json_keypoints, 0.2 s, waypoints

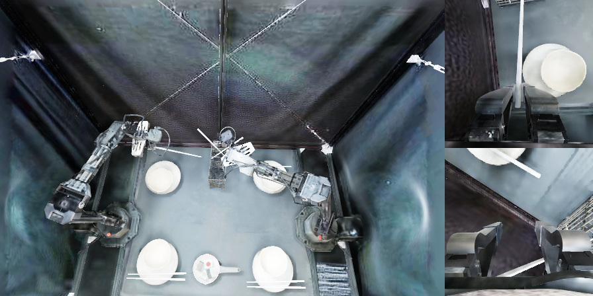R 302 -104 171, 45 -25 -86, -35 84 -42, 40. L 306 300 225, 11 -35 -93, -98 9 -15, 6. Camera -206 5 1248, 45 -1 -89, 2 -100 2
{"right": {"points": [248.7, -74.1, 274.4, 312.9, -128.6, 183.8, 292.0, -78.7, 158.7]}, "left": {"points": [292.5, 342.3, 336.6, 293.0, 301.3, 223.1, 318.6, 298.9, 227.1]}}

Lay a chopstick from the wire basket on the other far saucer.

{"right": {"points": [231.9, -46.8, 272.7, 304.4, -115.6, 199.8, 303.9, -61.6, 173.1]}, "left": {"points": [292.4, 387.8, 277.7, 284.4, 330.1, 172.3, 304.2, 332.8, 171.2]}}
